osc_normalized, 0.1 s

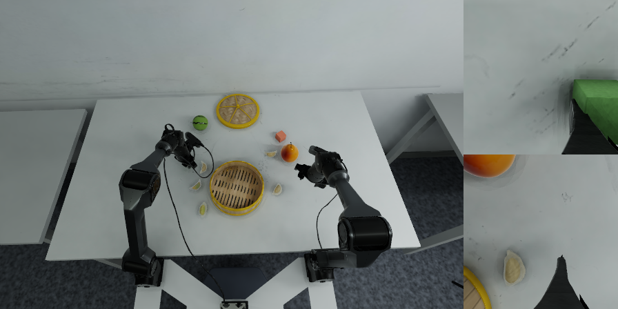R 286 -297 103, 19 -1 -98, -48 -87 -8, 54. L 423 191 17, 6 -7 -100, -70 -71 1, 27. Camera -130 -6 996, 52 0 -86, -2 -100 -2

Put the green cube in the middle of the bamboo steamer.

[0.000, 0.000, 0.000, 0.000, 0.000, 0.000, -0.08, -0.001, -0.001, 0.022, 0.000, 0.000, 0.000, 0.57]
